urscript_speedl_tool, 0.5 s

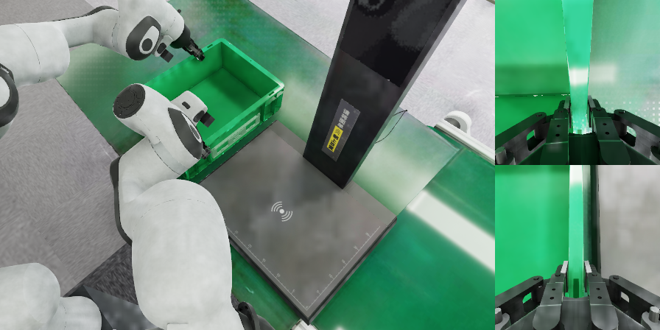R -122 754 469, 26 92 28, 70 2 -72, 17. L -160 755 819, 34 89 31, -69 1 72, 17. Camera 871, 0 88 48, 100 0 0

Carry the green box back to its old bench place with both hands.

speedl(in_tool([0.001, 0.000, 0.000, 0.01, 0.00, 0.01]), a=5) # right
rq_move(254) # right
speedl(in_tool([-0.001, 0.000, -0.001, 0.00, -0.01, 0.00]), a=5) # left
rq_move(254) # left
